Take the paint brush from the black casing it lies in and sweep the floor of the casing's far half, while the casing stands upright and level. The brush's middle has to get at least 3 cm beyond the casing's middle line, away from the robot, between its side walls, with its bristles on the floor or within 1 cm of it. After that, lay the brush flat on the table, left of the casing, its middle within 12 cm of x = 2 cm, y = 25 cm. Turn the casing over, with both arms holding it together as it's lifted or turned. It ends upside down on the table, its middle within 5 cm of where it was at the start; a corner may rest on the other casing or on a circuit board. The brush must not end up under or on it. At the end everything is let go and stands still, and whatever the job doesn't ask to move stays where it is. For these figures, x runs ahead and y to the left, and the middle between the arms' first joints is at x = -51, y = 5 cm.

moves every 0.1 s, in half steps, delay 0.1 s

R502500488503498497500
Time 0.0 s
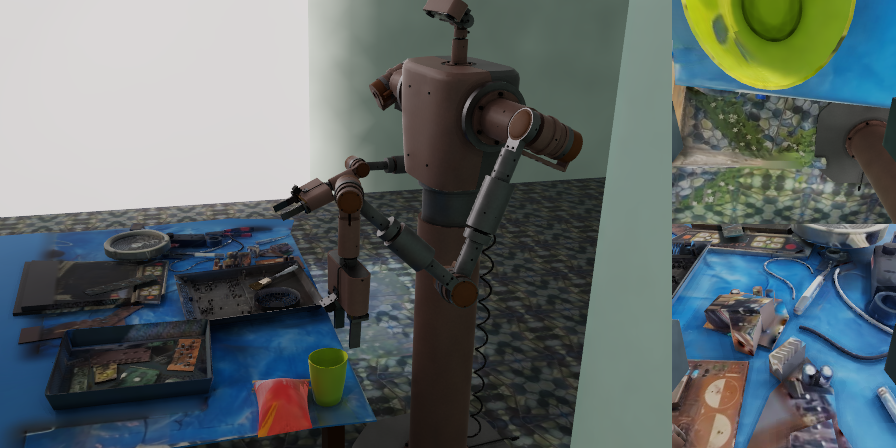C520 R455691787414538467465501594078e592665851 L508689589498600502464498593078e568669602

R503498475505494491500 L499502504
R505494453509490486491 L499502504
R507492436513486481491
R503492456509490488500
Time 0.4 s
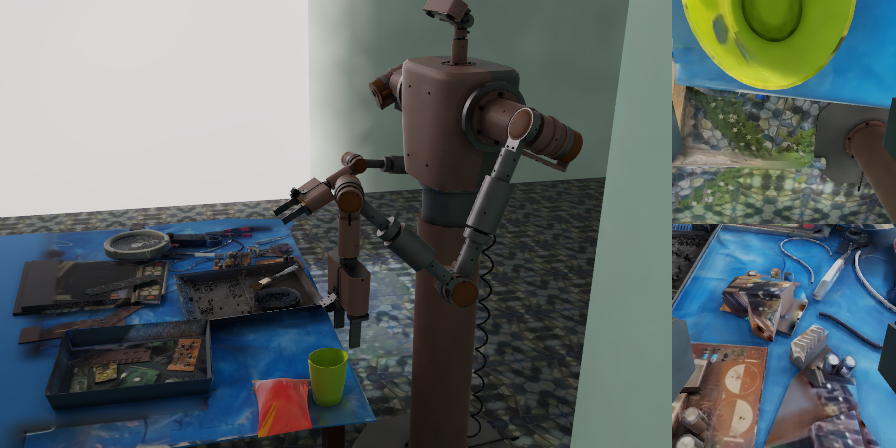C520 R457692778421550465459500591071e586670847 L508689589498600502464498593078e568669602

R503492456509490488492e457536456
R507496441513488481492e436550431
R504490455509492488500
R502488454509490488492
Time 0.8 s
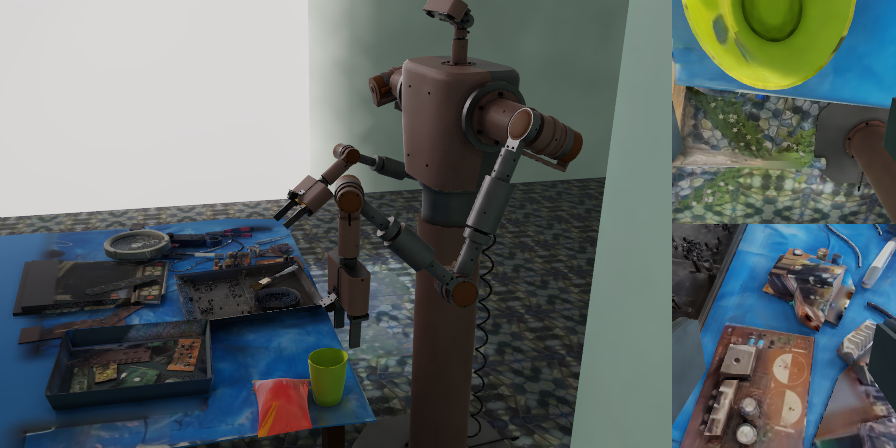C520 R458690767429560462452498588064e574678836 L508689589498600502464498593078e568669602

R506494438513488481492
R500492453509492488500
R501490451509490488492
R507496441513486481492
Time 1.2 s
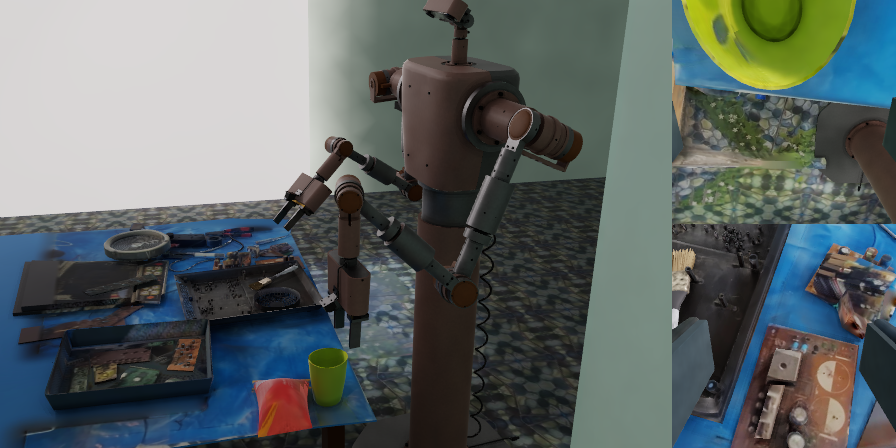C520 R460692758441572464445497583053e560684823 L508689589498600502464498593078e568669602

R502492454509490488500
R500492455509492488492
R505496446511490483492
R502492454509490486500
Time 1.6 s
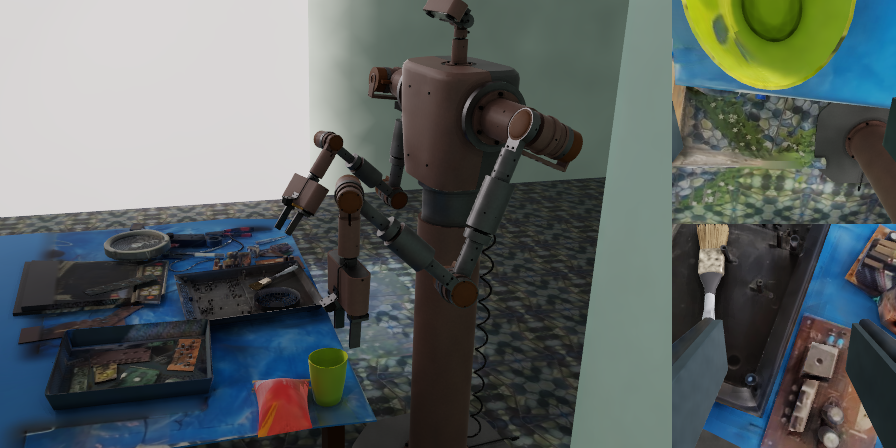C520 R462690746453581465438498578045e545686811 L508689589498600502464498593078e568669602

R501494462508492490492
R502498467508494490493
R500498470505494491500e445492482
R500496477505496493500e448492496
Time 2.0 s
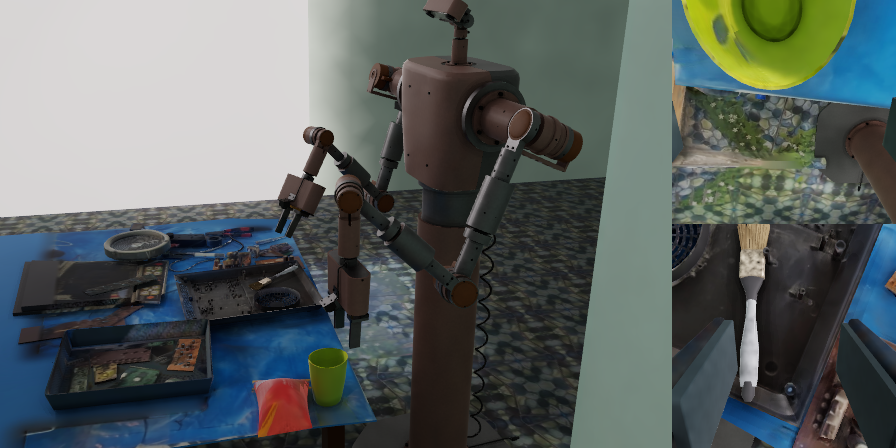C520 R463690738462586467433500575039e535684801 L508689589498600502464498593078e568669602

R500498483506496496500
R498500489503496497500
R499500491501498496500
R500500489501498496500
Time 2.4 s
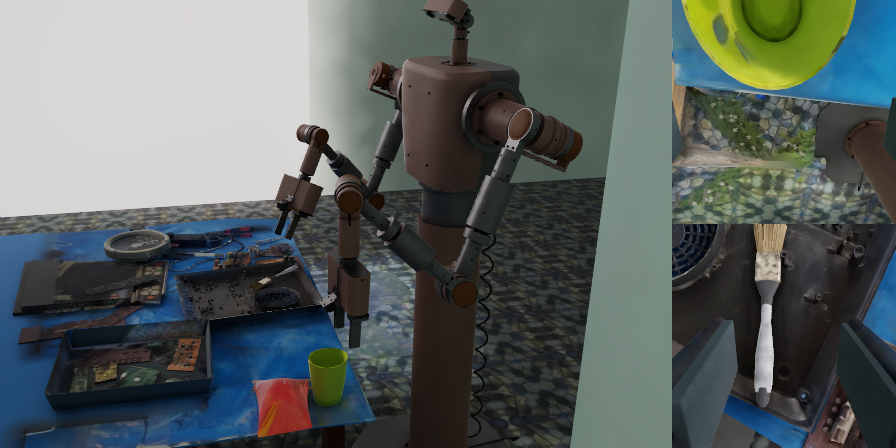C520 R463690735466589469432500573039e527683799 L508689589498600502464498593078e568669602

R500498487503498497500e467494503
R500498489504498495500e462492505
R498500493
hold
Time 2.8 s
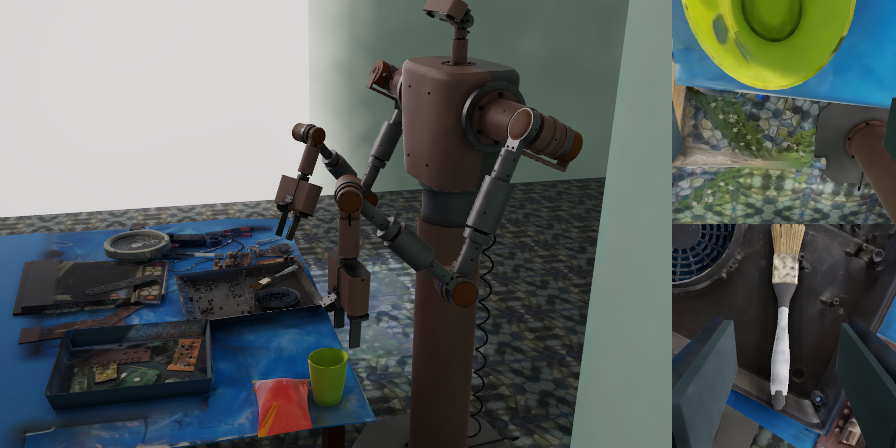C520 R463689732469590470430500571039e524682798 L508689589498600502464498593078e568669602

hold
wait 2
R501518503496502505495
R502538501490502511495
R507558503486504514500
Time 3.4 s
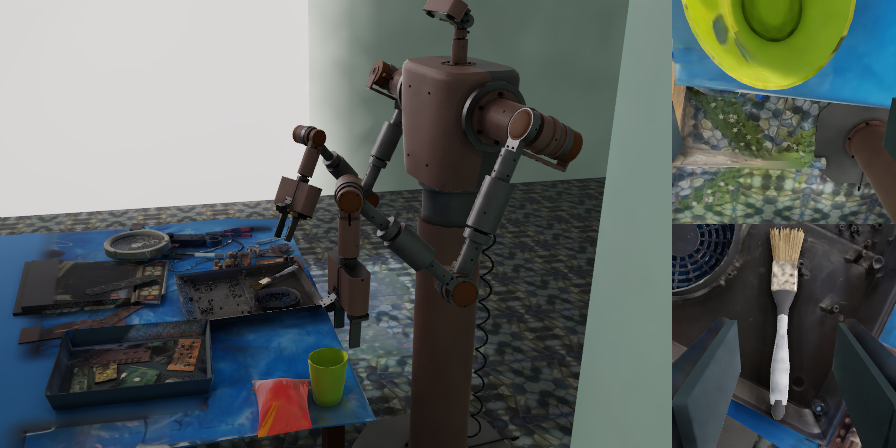C520 R463692731465587466431500572035e529683802 L508689589498600502464498593078e568669602

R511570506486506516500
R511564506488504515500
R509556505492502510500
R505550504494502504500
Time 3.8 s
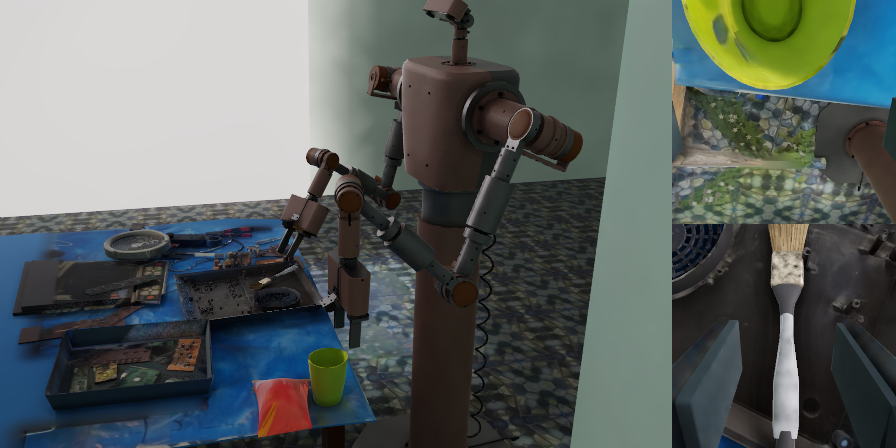C520 R464704731455579459433500574035e544686815 L508689589498600502464498593078e568669602

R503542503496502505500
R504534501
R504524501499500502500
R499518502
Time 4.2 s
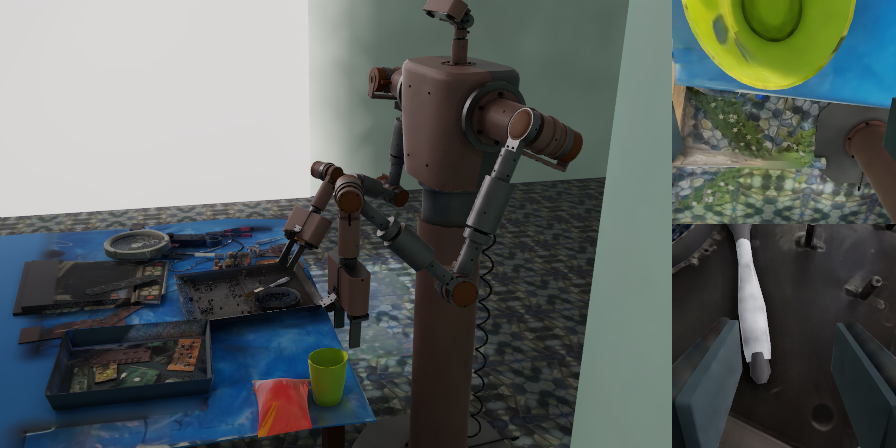C520 R464711731453577458433500575035e550686820 L508689589498600502464498593078e568669602

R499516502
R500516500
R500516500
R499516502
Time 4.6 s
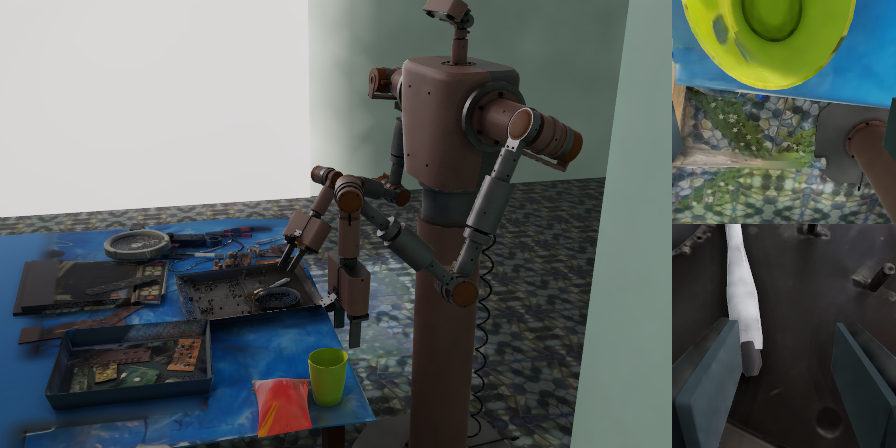C520 R464714731453577457433500575035e551686821 L508689589498600502464498593078e568669602

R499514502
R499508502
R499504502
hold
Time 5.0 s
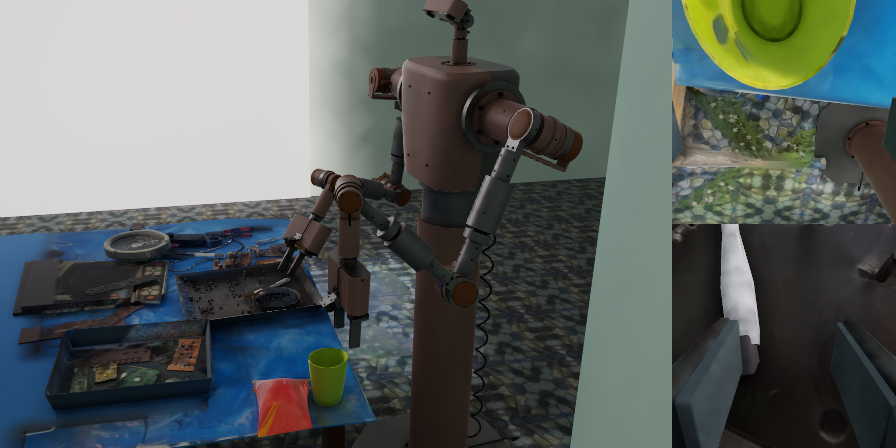C520 R464716731453577458434500575035e551686821 L508689589498600502464498593078e568669602

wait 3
R498484499
R499468497
R494470481510492491500
R490480469520486482500
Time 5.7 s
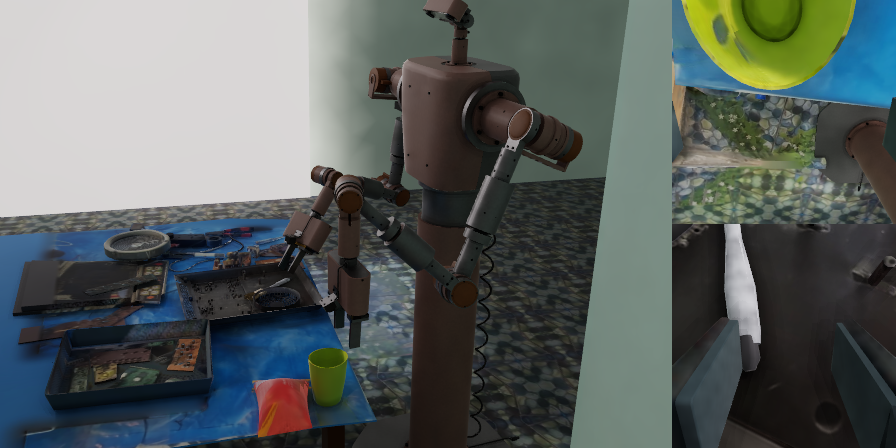C520 R465714731456581460432499573035e546685817 L508689589498600502464498593078e568669602

R486486458520484480500
R484492458520484480500
R489508466514488484500
R492516476510492489500
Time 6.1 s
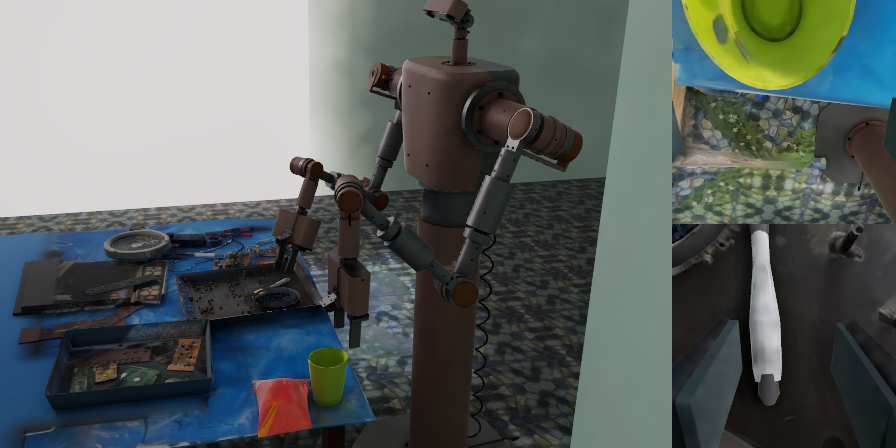C520 R461712724471590468425499566035e530684804 L508689589498600502464498593078e568669602

R496518482510492491500
R496512488507494494500e469492493
R498512495e482498508
R501514496
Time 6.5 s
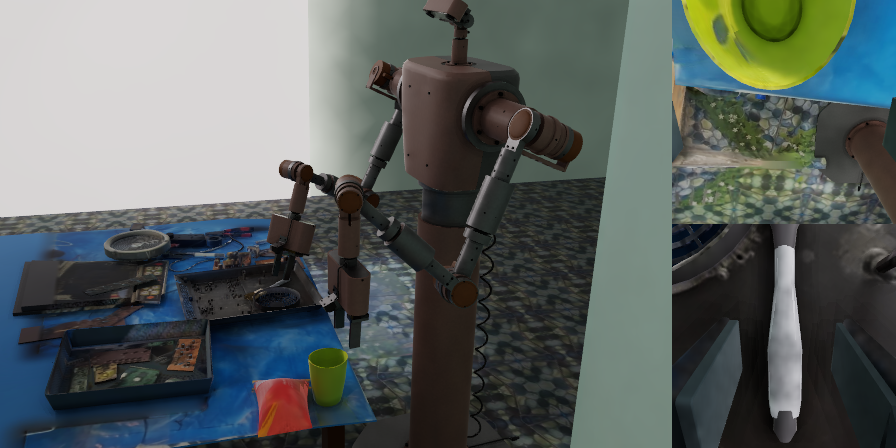C520 R461716721477593471422500563035e525683800 L508689589498600502464498593078e568669602

R500514500
R500512500
R502516501
R502512501
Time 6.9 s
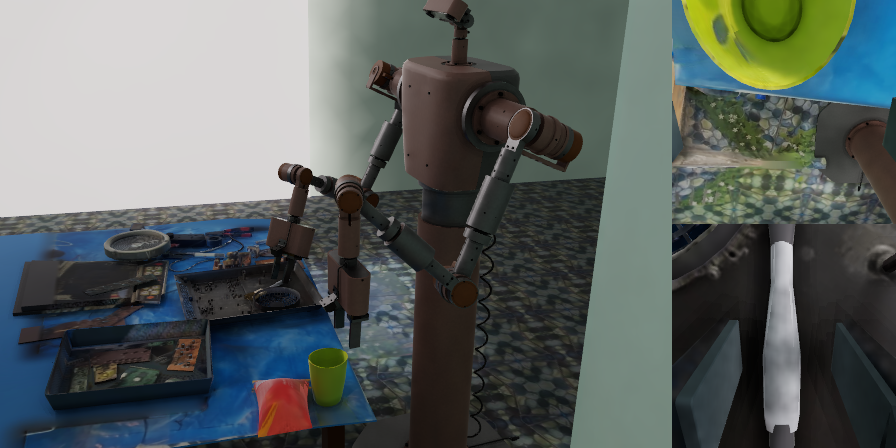C520 R461718721477593471422500563035e524683801 L508689589498600502464498593078e568669602

R502506501e494500511
R501502498e492500510
hold
hold
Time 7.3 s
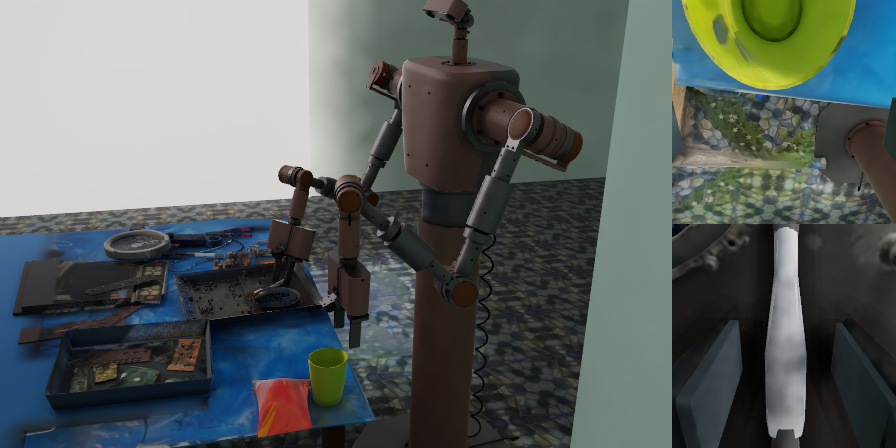C520 R461719721477593472422500562035e524683802 L508689589498600502464498593078e568669602

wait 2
R500500500498500499494
R500500500498500499494
R500500500500500500488
R500500500500500500488
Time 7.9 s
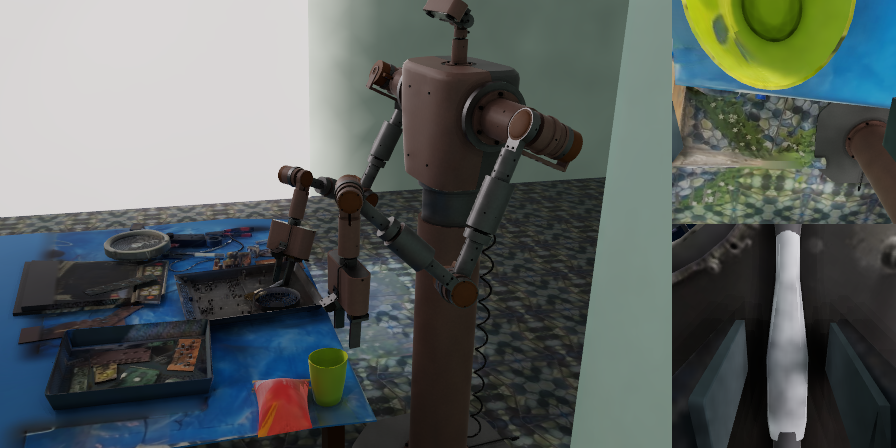C520 R461719721477593471422500562023e524683802 L508689589498600502464498593078e568669602

R499500502500500500488
R499500502500500500489
R500498500500500500491
R500500500500500500493
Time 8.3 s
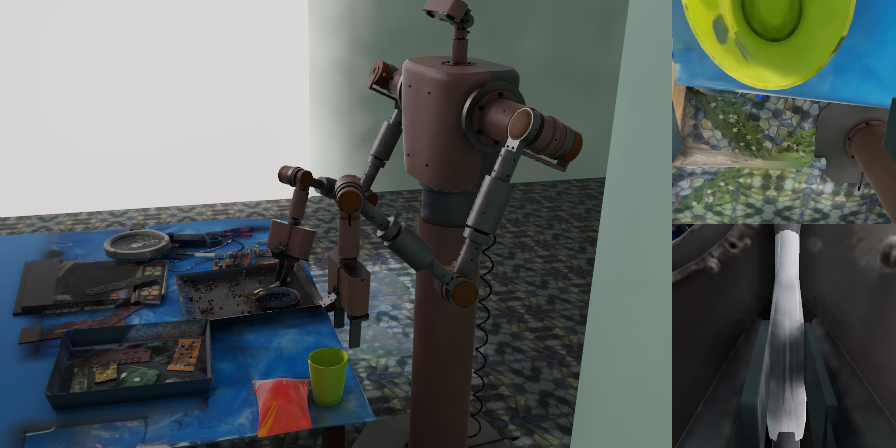C520 R461719721477593471422500562012e524683802 L508689589498600502464498593078e568669602

R500500500500500500494
R500500500500500500495
R500500500500500500495
R499484502500500500504
R497468503
R480444508503496499500
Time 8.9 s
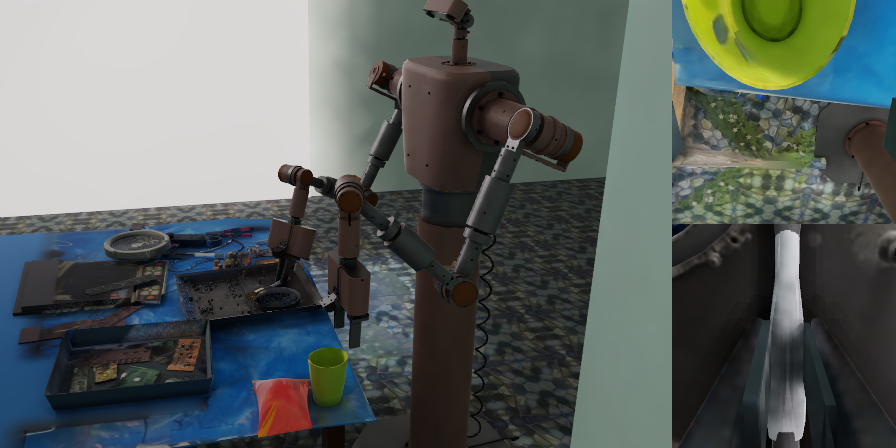C520 R461717721478593472422500562011e521682801 L508689589498600502464498593078e568669602

R464424512505490498500
R445444516510484497500
R435474521512480496500
R442488519511482493500
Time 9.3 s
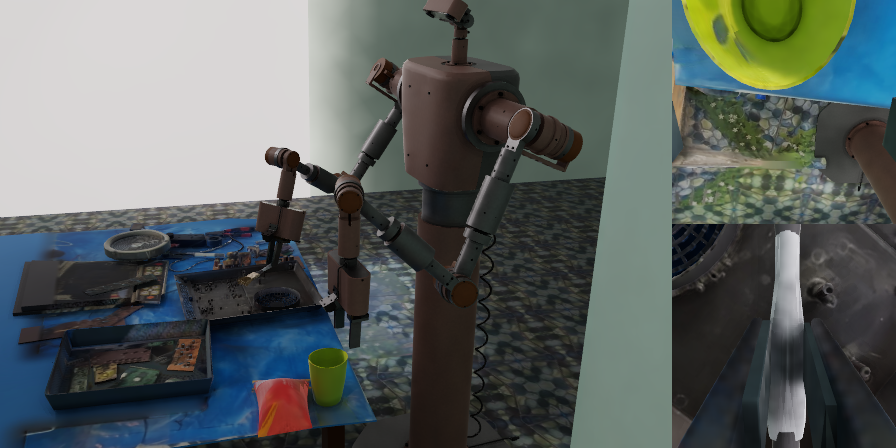C520 R451706725484596476414499551012e507676798 L508689589498600502464498593078e568669602

R440488518513482494500
R435488521515480495500
R442490519511482493500
R442488519511482493500
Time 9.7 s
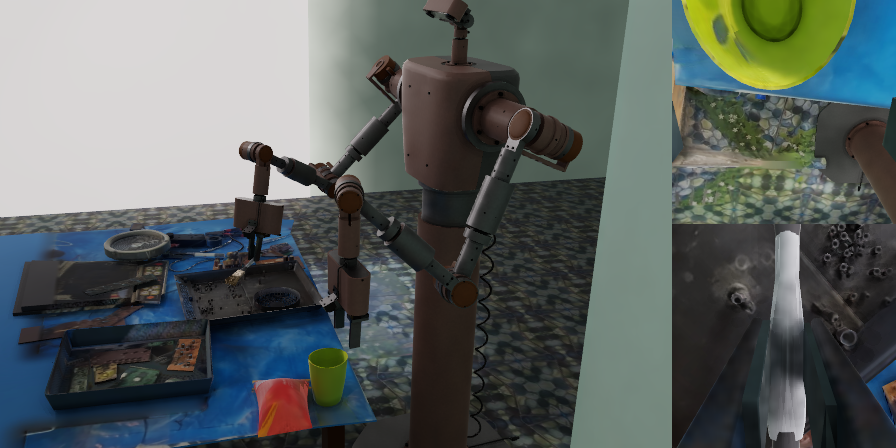C520 R440704729491598482408499539012e494669797 L508689589498600502464498593078e568669602

R435488521513480494500
R442488519512482496500
R444504513513482494500
R437516509513482494500
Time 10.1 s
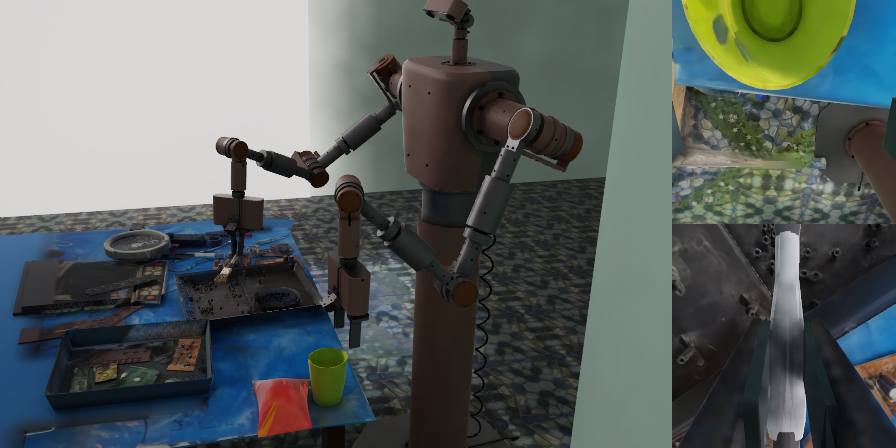C520 R428703733497600491403500524012e484660794 L508689589498600502464498593078e568669602

R456532499508492496500
R479546488
R504536461
R516518440
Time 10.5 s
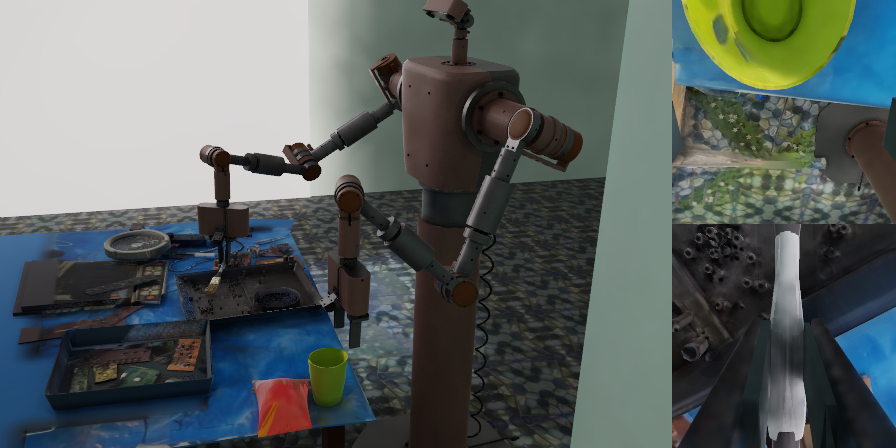C520 R422711730499600494402501521012e480655790 L508689589498600502464498593078e568669602

R513506454
R513502454
R518500440
R517498449
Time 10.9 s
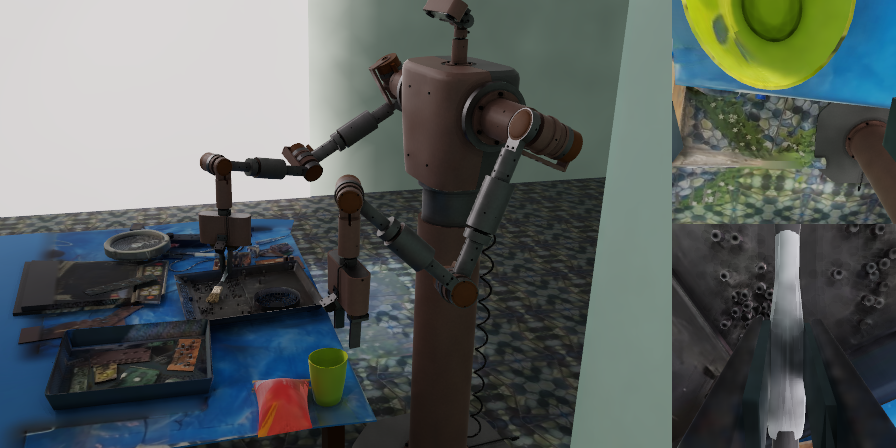C520 R426711717499600494402501521012e481652781 L508689589498600502464498593078e568669602

R518498447
R520500435
R514500450
R516486452
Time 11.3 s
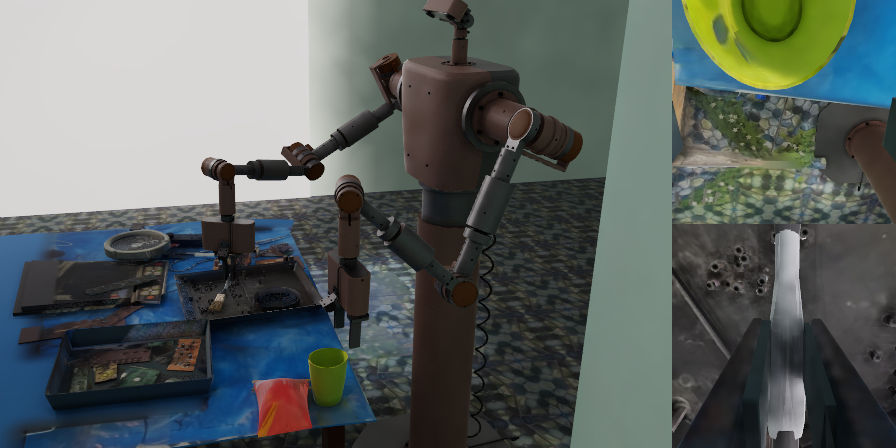C520 R429711707500600494402501520011e482649774 L508689589498600502464498593078e568669602

R518476451
R512476462
R512450473
R515422482
